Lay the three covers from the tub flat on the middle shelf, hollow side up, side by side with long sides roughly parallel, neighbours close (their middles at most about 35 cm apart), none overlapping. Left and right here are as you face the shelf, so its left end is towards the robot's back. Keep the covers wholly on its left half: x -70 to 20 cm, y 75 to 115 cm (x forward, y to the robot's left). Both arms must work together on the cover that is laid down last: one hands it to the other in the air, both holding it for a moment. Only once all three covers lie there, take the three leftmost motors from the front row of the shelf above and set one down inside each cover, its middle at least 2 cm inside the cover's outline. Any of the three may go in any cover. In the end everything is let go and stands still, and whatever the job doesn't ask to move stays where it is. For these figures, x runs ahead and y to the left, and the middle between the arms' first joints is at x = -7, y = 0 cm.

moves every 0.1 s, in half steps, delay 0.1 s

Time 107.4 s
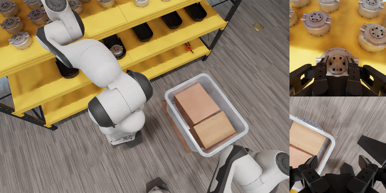C568 R609727252500600501445501416085e517630182 L385672424458575551578501563034e481630298

L500494500
L499490501
L500486503
L500492500
hold
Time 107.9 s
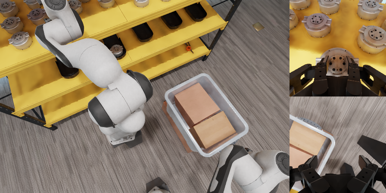C568 R609727252500600501445501416085e517630182 L385671424458575552578501563034e481630297

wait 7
L506494475
L511488449
L516484428
L517486429
L514490435
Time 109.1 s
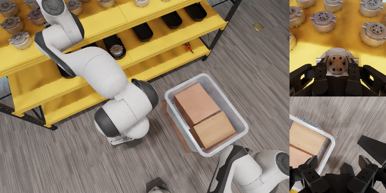C568 R609727252500600501445501416085e517630182 L387667413458575552578501563034e486632290

L509494463
L509494460
L510492451
L511490426
L509490446
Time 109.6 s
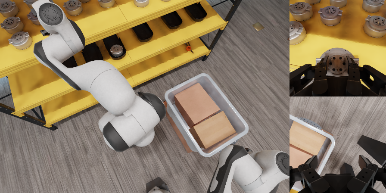C568 R609727252500600501445501416085e517630182 L390665400458575552578500562034e493637280

L504498456500502500490
L502500451
L503496426
L506494446500500500490
L497508455497500500490
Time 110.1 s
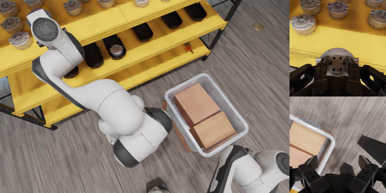C568 R609727252500600501445501416085e517630182 L391663384459574553579500561034e499644270

L489518452
L487520428497502500490
L496510450
L490530473499500499490
L480550483
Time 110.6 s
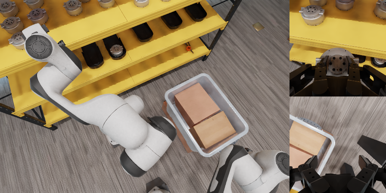C568 R609727252500600501445501416085e517630182 L390667371461576552580500560034e503649264

L472566469499498499490
L482536476
L487536493
L484550504499498501490
L476576501
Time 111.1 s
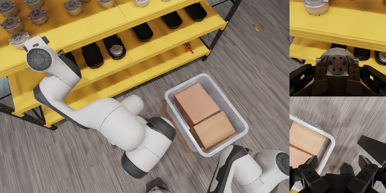C568 R609727252500600501445501416085e517630182 L386679367462577551580499561034e503650263

L480548500
L486540503
L489550508497498500490
L483574511
L484548510
